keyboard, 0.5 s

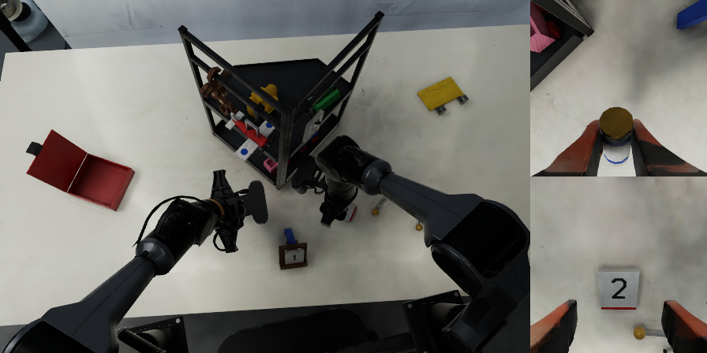R 167 822 212, 20 97 -10, 47 0 88, 72. L -65 798 189, 24 93 27, 16 24 -96, 23. Camera 874, -1 95 31, 100 1 0

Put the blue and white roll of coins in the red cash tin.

L> a61 f1 w15 k1 e3 j8 x7
